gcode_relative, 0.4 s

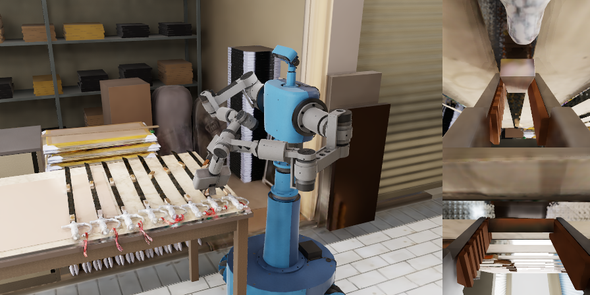R 366 -116 26, 62 2 -78, -2 100 1, 40. L 453 150 27, 1 -58 -81, 100 0 1, 15. Camera 950 1673 806, -32 -88 -34, -94 35 0

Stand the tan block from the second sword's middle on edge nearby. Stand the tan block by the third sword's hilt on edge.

T1 G91 G1 X0.0 Y0.0 Z0.0 A0.0 B0.0 C0.0 S60.8
T2 G91 G1 X1.6 Y0.0 Z0.6 A-0.3 B0.3 C0.0 S57.4
